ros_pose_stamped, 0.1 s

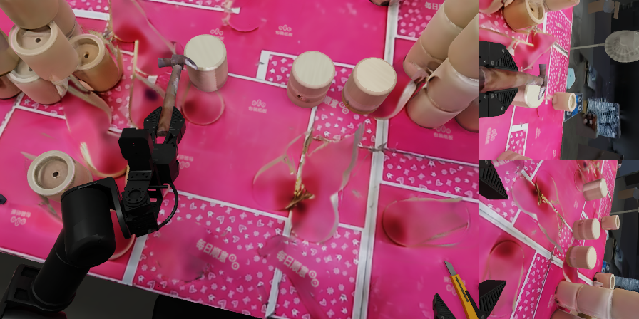R 267 -440 234, 75 33 -58, 39 -92 -2, 108. L 523 209 311, 89 12 -43, 14 -99 -1, 25. Camera 214 5 1021, 31 5 -95, 14 -99 0
right_pose: {position: {x: 0.2672, y: -0.4402, z: 0.2336}, orientation: {x: -0.871, y: -0.175, z: -0.448, w: 0.100}}
right_gripper: {position: 0.1078}
left_pose: {position: {x: 0.5234, y: 0.2088, z: 0.3112}, orientation: {x: -0.845, y: -0.056, z: -0.531, w: 0.039}}
left_gripper: {position: 0.0253}

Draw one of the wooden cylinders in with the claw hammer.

left_pose: {position: {x: 0.5481, y: 0.1819, z: 0.3169}, orientation: {x: -0.851, y: -0.039, z: -0.523, w: 0.025}}
left_gripper: {position: 0.0000}
